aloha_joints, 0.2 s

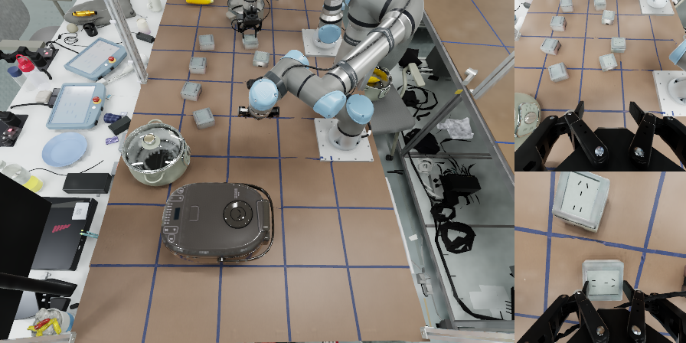R joints 78 -81 126 -136 -89 -112, 462 -333 51, 0 -1 -100, 99 16 0, 72. L joints -47 -87 -105 -99 68 137, 426 452 256, 0 -50 -87, -100 -1 0, 88. Camera 469 1124 1033, -4 -48 -87, -100 0 5
[-0.822, -1.513, -1.833, -1.729, 1.193, 2.385, 1.00, 1.366, -1.414, 2.204, -2.376, -1.560, -1.948, 0.82]

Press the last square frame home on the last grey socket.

[-0.822, -1.513, -1.833, -1.729, 1.193, 2.385, 1.00, 1.366, -1.419, 2.215, -2.383, -1.560, -1.948, 0.83]
